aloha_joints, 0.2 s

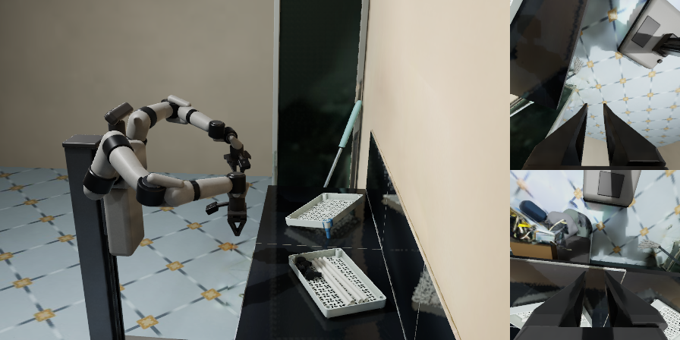R joints -62 39 -56 -93 -24 -56 -84, 472 -82 100, 0 0 -100, -12 99 0, 29. L joints -69 76 -60 -129 -4 70 -80, 424 295 173, 3 13 -99, -89 -44 -8, 25. Torso joints 577. Base. Camera 711 -1686 925, -10 93 -34, 99 11 0
[-1.201, 1.324, -1.056, -2.250, -0.066, 1.223, -1.393, 0.28, -1.085, 0.680, -0.969, -1.629, -0.417, -0.973, -1.475, 0.32, 0.577, 0.000, 0.000, 0.000]

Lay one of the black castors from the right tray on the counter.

[-1.201, 1.324, -1.056, -2.250, -0.066, 1.223, -1.393, 0.28, -1.085, 0.680, -0.969, -1.629, -0.417, -0.973, -1.475, 0.32, 0.577, 0.010, -0.004, -0.001]
